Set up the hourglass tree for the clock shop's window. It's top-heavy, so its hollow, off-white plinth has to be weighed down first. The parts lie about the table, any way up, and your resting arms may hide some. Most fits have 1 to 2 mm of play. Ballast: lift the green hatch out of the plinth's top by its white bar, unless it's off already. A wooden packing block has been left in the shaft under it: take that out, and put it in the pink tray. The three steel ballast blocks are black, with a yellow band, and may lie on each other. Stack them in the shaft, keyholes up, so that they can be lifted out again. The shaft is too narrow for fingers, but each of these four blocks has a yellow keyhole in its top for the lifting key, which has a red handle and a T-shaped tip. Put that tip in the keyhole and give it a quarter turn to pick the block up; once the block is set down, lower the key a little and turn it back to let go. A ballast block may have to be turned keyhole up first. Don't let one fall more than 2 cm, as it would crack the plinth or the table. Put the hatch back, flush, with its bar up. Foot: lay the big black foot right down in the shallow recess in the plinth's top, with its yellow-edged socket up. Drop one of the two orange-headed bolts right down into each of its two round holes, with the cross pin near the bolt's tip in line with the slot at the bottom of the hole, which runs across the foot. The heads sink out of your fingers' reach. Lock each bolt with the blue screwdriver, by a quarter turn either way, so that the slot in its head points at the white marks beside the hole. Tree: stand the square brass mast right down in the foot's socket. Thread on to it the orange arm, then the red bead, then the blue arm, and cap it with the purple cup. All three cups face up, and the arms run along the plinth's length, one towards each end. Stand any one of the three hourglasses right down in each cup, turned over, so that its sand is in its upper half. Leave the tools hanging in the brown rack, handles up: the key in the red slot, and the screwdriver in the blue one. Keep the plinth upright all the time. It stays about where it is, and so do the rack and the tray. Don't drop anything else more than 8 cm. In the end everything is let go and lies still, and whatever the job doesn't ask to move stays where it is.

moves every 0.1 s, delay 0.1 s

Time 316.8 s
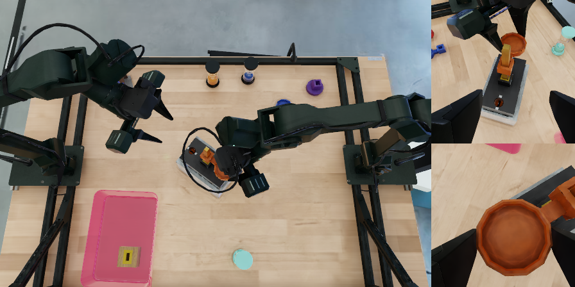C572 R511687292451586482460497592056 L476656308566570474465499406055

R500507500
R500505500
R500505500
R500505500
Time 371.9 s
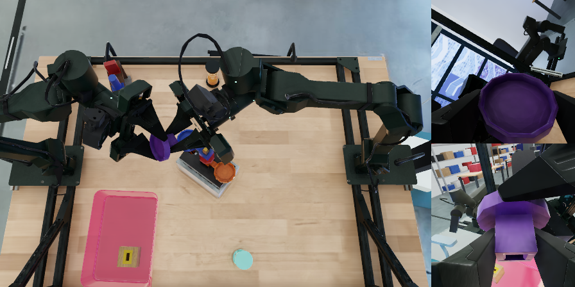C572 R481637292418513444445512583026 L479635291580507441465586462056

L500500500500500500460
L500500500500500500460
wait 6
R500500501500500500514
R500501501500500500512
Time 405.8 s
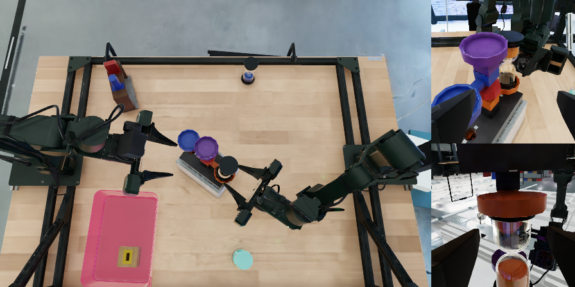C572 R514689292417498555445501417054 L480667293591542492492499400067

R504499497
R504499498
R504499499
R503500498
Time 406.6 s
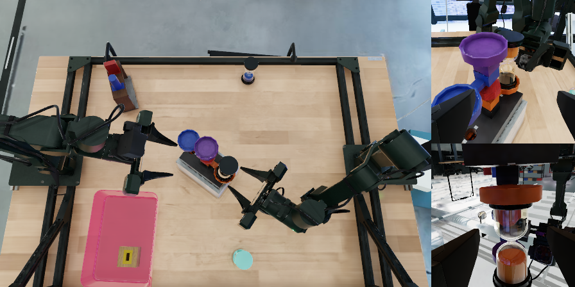C572 R517687290417498555445501417054 L480667293591542492492499400067

R501497500
hold
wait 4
L505497502499499499500
L518490508499497496500
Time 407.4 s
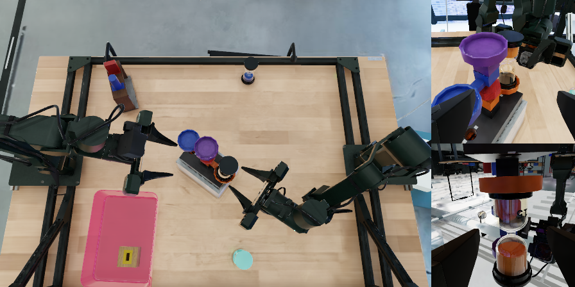C572 R517685290417498555445501417054 L480667293591542492492499400067

L534480515499495492500
L549473523500493488500
L559471532500492485500
L563472541500491484500
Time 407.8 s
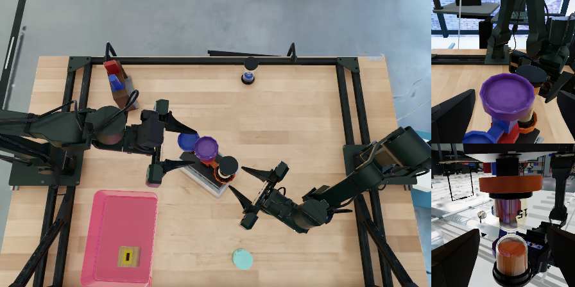C572 R517685290417498555445501417054 L495659301595530499500499400067

L562476547501490483500
L558480552502490483500
L550487552503491485500
L539492548503492487500
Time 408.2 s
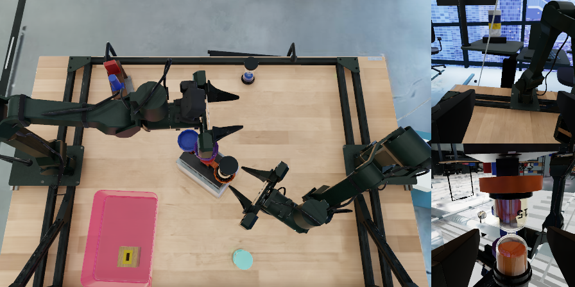C572 R517685290417498555445501417054 L519652320599508513513499401067

L528497538502494490500
L516499523501496494500
L506499509501498498500
L502500501
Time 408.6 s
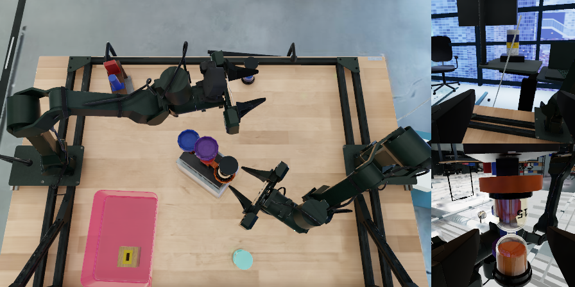C572 R517685290417498555445501417054 L529651333598496520520500402067

hold
hold
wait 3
L502510507500499501500
L508534524499496504500
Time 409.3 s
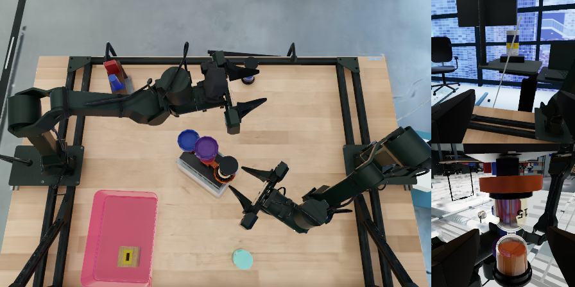C572 R517685290417498555445501417054 L530651333598496520520500402067

L511567548498492509500
L509595567496488512500
L499611575495487514500
L486614575495486513500
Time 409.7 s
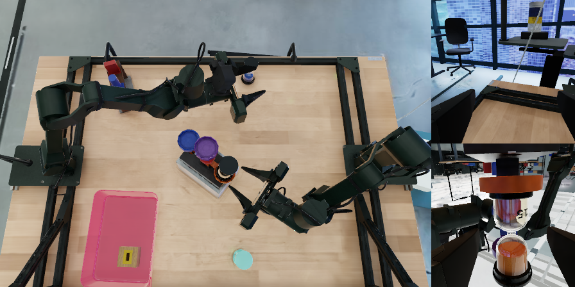C572 R517685290417498555445501417054 L532680353594509532532500405067

L477607565495488512500
L474586549495490510500
L481554528497494506500
L492521510499498502500
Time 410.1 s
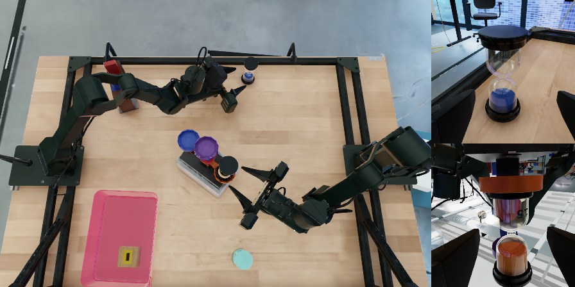C572 R517685290417498555445501417054 L523716375586525545547500412067

L499503501
hold
hold
hold
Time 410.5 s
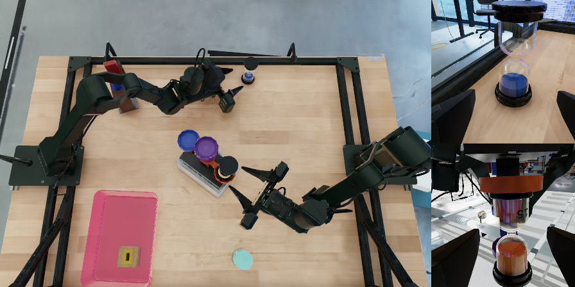C572 R517685290417498555445501417054 L521721378584527546548500412067

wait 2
L504502502500500500493
L509503505500500500493
L511502506500500500495
L511503506
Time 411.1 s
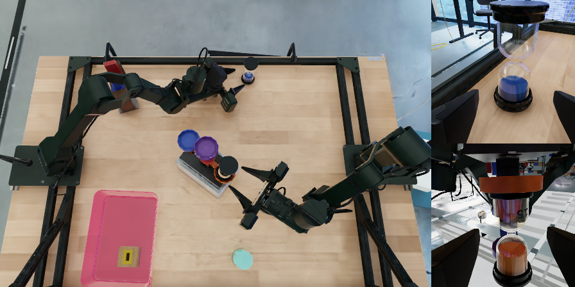C572 R517685290417498555445501417054 L523722379585526546548500412061

L511502506
L511504505
L511503505
L512503505
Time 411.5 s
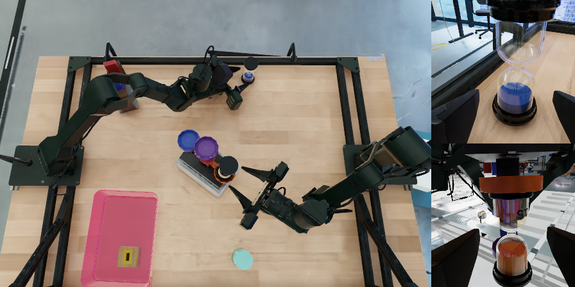C572 R517685290417498555445501417054 L527723381585526546548500412061

L509501505
L506501504
L504501503
L504502503
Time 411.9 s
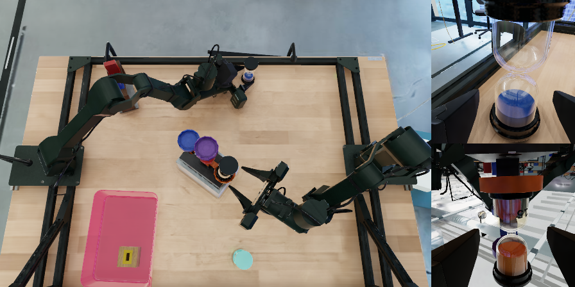C572 R517685290417498555445501417054 L531724383585527546548500412061

L503500501
hold
L501500500500501500460
L501500500500501500460
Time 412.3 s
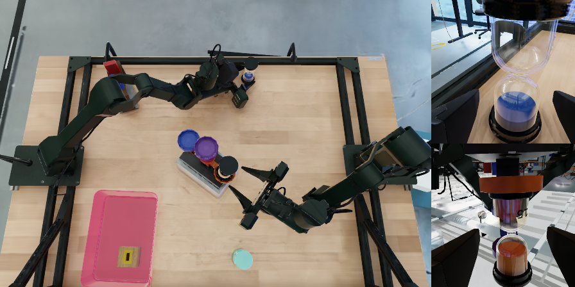C572 R517685290417498555445501417054 L531724383585527546548500412054

L500499501500500500460
L500500500500500500466
L500500500500500500466
L500500500500500500466
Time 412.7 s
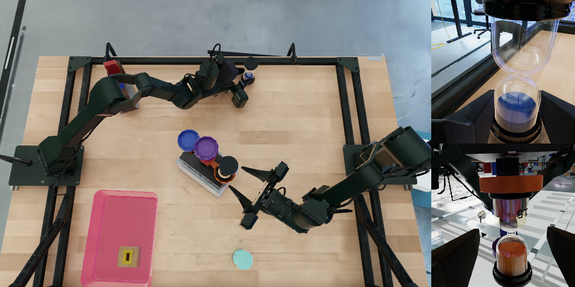C572 R517685290417498555445501417054 L531724383585527546547500412035

L499495500
L499490500
L500488500
L500487500
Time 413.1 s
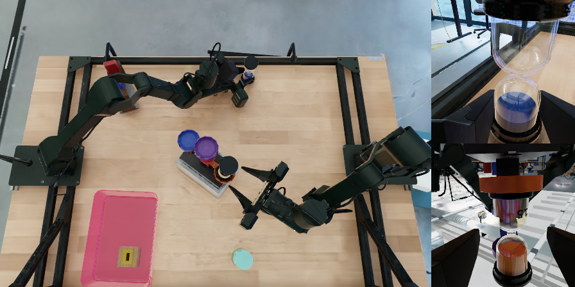C572 R517685290417498555445501417054 L531722383585527545547500412035

L500487500
L499487500
L499487500
L499488500
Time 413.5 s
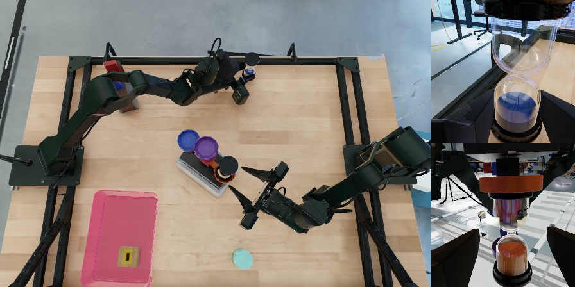C572 R517685290417498555445501417054 L532718383585527545547500412035

L500492499
L500498499
hold
hold
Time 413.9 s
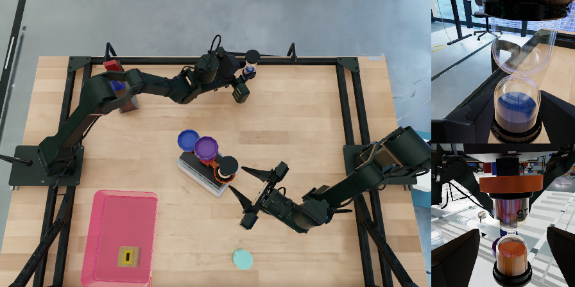C572 R517685290417498555445501417054 L532714383585527545547500412035

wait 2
R501499501502500498500
R502496502505500496500
R504494504510501493500
R506492506515502490500
R508490508519502487500
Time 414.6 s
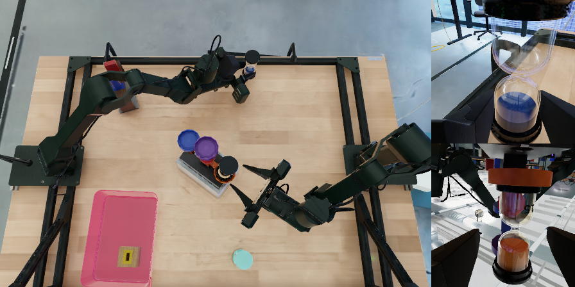C572 R518684291417498556444512418054 L532715383585527545547500412035

R510490509521501485500
R511490510522502485500
R511490510522502484500
R510490509521502485500
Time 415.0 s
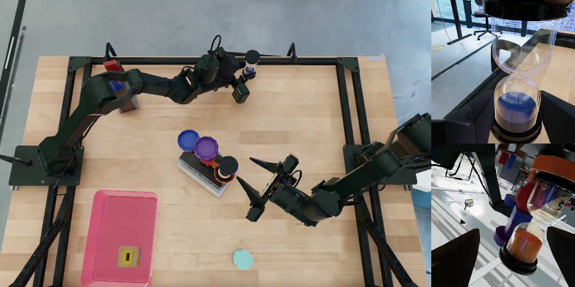C572 R522679294418498557448546428054 L532715383585527545547500412035

R510492508520502486500
R509494508517502488500
R507494506513501491500
R504497504507500494500
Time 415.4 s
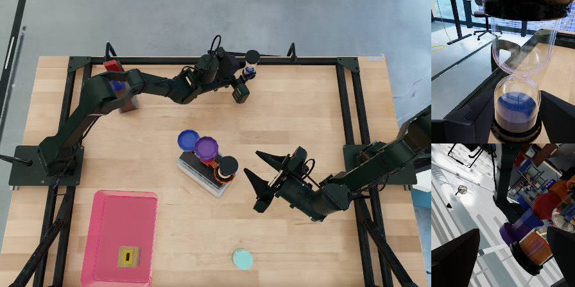C572 R526675298419497559457572445054 L532715383585527545547500412035

R501499501503500498500
hold
hold
hold
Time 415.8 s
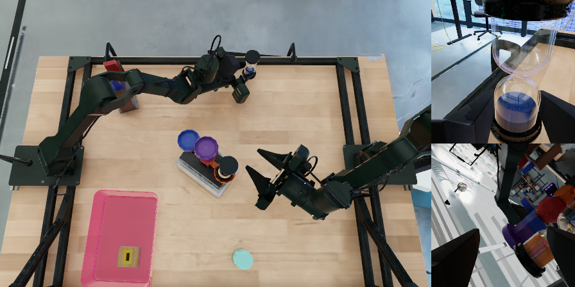C572 R526675298419497559459575448054 L532715383585527545547500412035

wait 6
R500499501
R499498501502499498500
R498497502505499496500
R496495502508498495500
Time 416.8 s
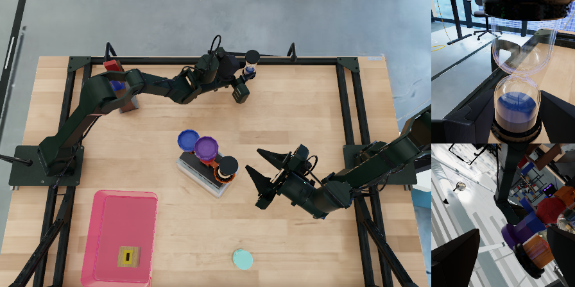C572 R526675298419497558461577449054 L532715383585527545547500412035

R495493503511498494500
R495492504513497492500
R494492505515496490500
R493491505517496489500
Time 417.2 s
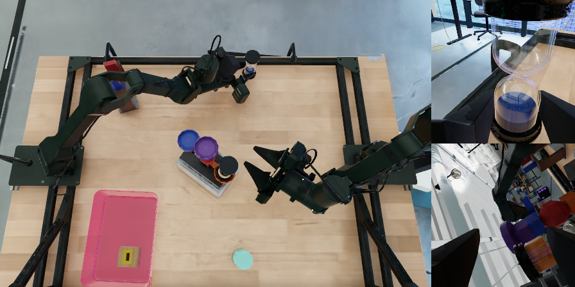C572 R524672300417497555471587461054 L532715383585527545547500412035

R494491506519496489500
R494490506521495488500
R495490506522494487500
R495490507524494487500
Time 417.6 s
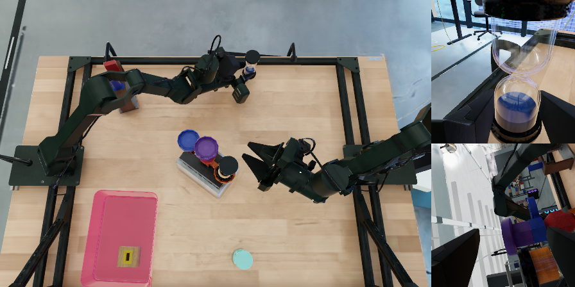C572 R522669302413496548488598485054 L532715383585527545547500412035

R496490508525495488500
R497490507526494488500
R499491507527494487500
R500492507528494487500
